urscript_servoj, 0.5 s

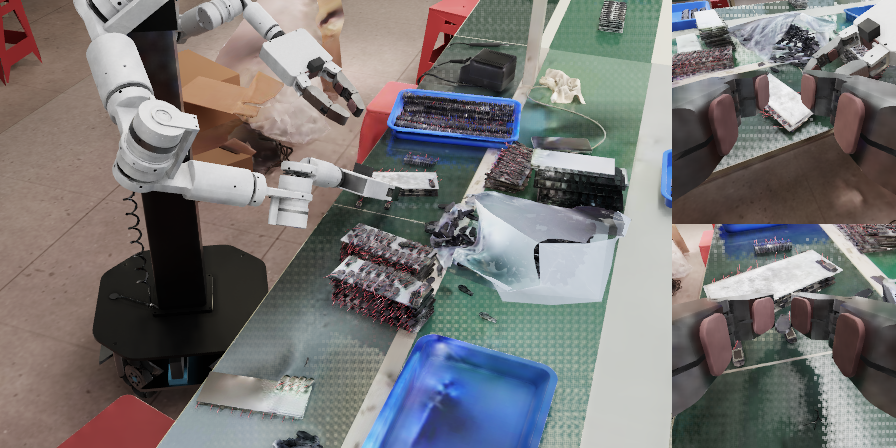R joints 126 -27 -150 -81 133 32 -80, 552 -323 47, 54 64 -55, 75 -66 -2, 20. L joints -80 -101 159 -111 28 56 -13, 491 -158 173, 58 -67 -46, -77 -64 -4, 46. Torso joints 349. Base. Camera 202 -2036 1131, 11 82 -56, 99 -13 0
servoj([2.2014, -0.4763, -2.6213, -1.4061, 2.3218, 0.5606, -1.3895]) # right
rq_move(204) # right
servoj([-1.3969, -1.7598, 2.7755, -1.9447, 0.4935, 0.9774, -0.2292]) # left
rq_move(139) # left
set_torso([0.349])
set_base([0.000, 0.000, 0.0000])

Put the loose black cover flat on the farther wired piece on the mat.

servoj([2.1922, -0.5634, -2.5312, -1.2177, 2.3577, 0.7774, -1.5510]) # right
rq_move(137) # left
set_base([0.000, 0.000, 0.0005])
